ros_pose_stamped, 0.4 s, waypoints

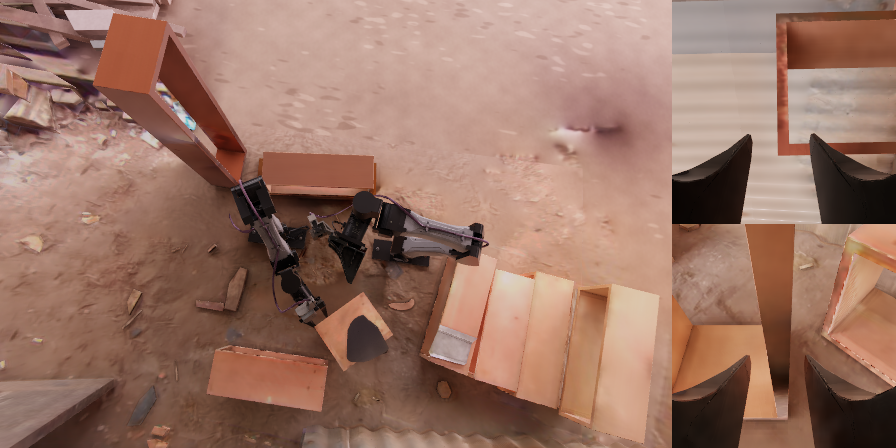R 289 -12 124, 72 68 -14, 69 -73 -1, 40. L 152 43 393, 96 -29 -1, 0 2 -100, 43. Camera 244 23 1340, -23 -3 -97, -14 99 0
right_pose: {position: {x: 0.2890, y: -0.0116, z: 0.1237}, orientation: {x: -0.704, y: -0.276, z: -0.607, w: 0.245}}
right_gripper: {position: 0.0401}
left_pose: {position: {x: 0.1516, y: 0.0426, z: 0.3935}, orientation: {x: -0.418, y: 0.573, z: -0.563, w: 0.425}}
left_gripper: {position: 0.0435}

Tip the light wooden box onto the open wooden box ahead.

right_pose: {position: {x: 0.2947, y: -0.0085, z: 0.1367}, orientation: {x: -0.698, y: -0.265, z: -0.621, w: 0.238}}
right_gripper: {position: 0.0000}
left_pose: {position: {x: 0.1517, y: 0.0417, z: 0.3934}, orientation: {x: -0.419, y: 0.571, z: -0.563, w: 0.426}}
left_gripper: {position: 0.0436}
